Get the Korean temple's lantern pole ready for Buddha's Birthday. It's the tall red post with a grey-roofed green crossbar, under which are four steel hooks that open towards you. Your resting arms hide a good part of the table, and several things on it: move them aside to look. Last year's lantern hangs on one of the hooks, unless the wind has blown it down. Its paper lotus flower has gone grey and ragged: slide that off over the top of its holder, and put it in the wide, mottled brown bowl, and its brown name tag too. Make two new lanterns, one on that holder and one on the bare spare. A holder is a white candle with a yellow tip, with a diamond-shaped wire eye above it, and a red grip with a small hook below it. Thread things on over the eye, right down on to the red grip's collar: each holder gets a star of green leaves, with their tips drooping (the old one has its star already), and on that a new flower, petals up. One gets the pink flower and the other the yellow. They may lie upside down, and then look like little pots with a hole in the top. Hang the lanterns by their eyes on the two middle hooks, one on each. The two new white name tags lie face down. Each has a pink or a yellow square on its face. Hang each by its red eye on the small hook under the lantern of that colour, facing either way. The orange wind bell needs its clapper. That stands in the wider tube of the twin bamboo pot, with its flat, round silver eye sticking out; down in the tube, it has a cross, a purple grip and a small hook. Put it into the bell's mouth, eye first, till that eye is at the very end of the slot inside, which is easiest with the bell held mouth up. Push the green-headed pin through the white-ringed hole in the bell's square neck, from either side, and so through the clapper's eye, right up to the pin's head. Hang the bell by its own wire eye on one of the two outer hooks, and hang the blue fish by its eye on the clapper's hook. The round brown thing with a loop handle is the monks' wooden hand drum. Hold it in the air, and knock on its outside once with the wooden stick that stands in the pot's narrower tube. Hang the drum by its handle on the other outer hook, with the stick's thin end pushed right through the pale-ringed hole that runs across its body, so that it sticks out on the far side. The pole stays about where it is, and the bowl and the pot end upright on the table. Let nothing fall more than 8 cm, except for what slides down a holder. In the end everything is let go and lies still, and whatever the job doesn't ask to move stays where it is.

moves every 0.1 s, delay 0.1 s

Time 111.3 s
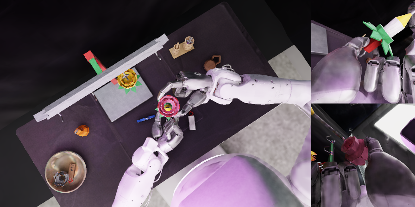C585 R508673258428506431569517429057e635676264 L509713260490477597599498510014e457694140

hold
R502503499499500501490
R503506499
R502510500
R501513500
R501513500
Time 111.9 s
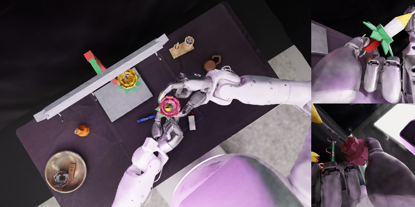C585 R509678257428505431569517429057e635678263 L509713260490477597600498510014e457694140

R500509501
R500509501e500510496
R500512500e500512495
R500513500
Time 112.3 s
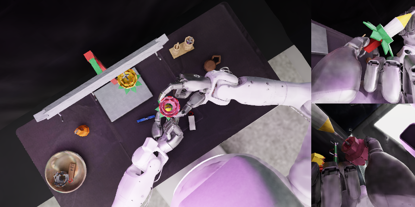C585 R509682258428505431568517429057e634680263 L509713260490477597600498510014e457694140

R500511500
R500510500
R501509500
R501508500
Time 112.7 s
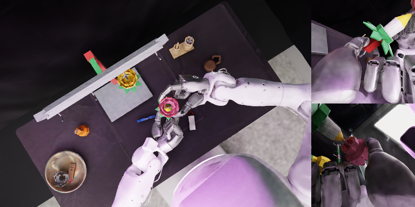C585 R509687258428505431569517429057e633683262 L509713260490477597600498510014e457694140

R500507500e500510495
R500507500e500511494
R500507500
R500504500
